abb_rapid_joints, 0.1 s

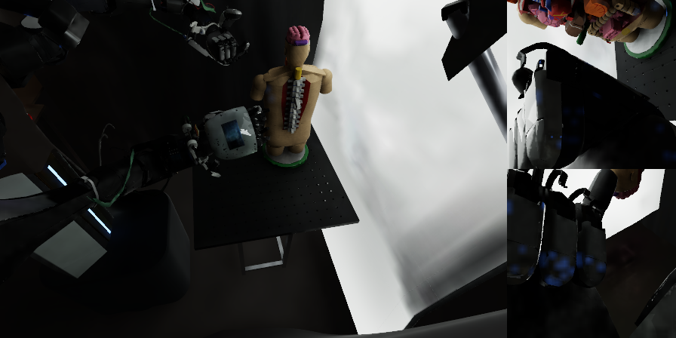R joints -28 -43 30 50 68 -59, 426 -93 265, 27 94 20, -90 32 -28, 62, tips 48 123 77, 54 37 82, 28 80 14, 41 79 -2, 54 79 -14. L joints 12 -39 86 113 -60 155, 496 241 316, 80 -42 43, 16 -54 -83, 61, tips 37 -118 76, 38 -31 80, 23 -73 15, 37 -72 0, 52 -72 -12. Camera 352 -564 630, 14 64 -76, 97 -23 -2
T_ROB_R: MoveAbsJ [-28.2,-42.7,29.7,49.7,68.4,-59.0], vmax, fine, tool0;
T_ROB_R: g_MoveTo 62.3;
T_ROB_R: Set_thumb [48.3,123.4,76.8];
T_ROB_R: Set_index [53.5,37.3,82.0];
T_ROB_R: Set_middle [27.6,80.0,14.3];
T_ROB_R: Set_ring [40.7,78.9,-1.8];
T_ROB_R: Set_little [54.1,78.8,-14.1];
T_ROB_L: MoveAbsJ [11.8,-38.7,86.1,112.9,-59.5,154.5], vmax, fine, tool0;
T_ROB_L: g_MoveTo 60.6;
T_ROB_L: Set_thumb [36.7,-118.0,76.3];
T_ROB_L: Set_index [37.6,-31.4,79.5];
T_ROB_L: Set_middle [23.3,-72.7,15.0];
T_ROB_L: Set_ring [37.4,-72.3,0.4];
T_ROB_L: Set_little [52.4,-72.2,-12.1];

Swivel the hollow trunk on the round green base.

T_ROB_R: g_MoveTo 68.3;
T_ROB_R: Set_thumb [48.5,122.6,76.7];
T_ROB_R: Set_index [53.6,38.0,81.9];
T_ROB_L: MoveAbsJ [16.1,-37.3,84.6,107.7,-56.5,157.9], vmax, fine, tool0;
T_ROB_L: g_MoveTo 65.9;
T_ROB_L: Set_thumb [36.9,-117.4,76.2];
T_ROB_L: Set_index [37.7,-32.0,79.4];
T_ROB_L: Set_little [52.5,-72.2,-12.1];
